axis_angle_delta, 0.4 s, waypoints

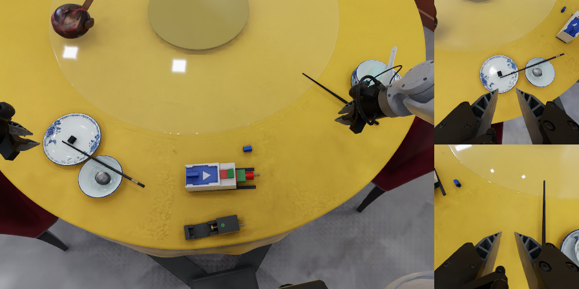R 434 -386 78, 30 34 -89, 74 -67 0, 23. L 479 395 158, 19 -33 -93, -86 -50 0, 33. Camera 104 19 856, 37 -7 -93, -19 -98 0

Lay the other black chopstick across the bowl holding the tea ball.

right position: 0.8 -10.1 -2.5; rotation: -0.30 0.19 -0.94 4.0; gripper: 2.4
left position: 0.0 0.0 0.0; rotation: 0.08 -0.74 0.67 0.1; gripper: 3.4
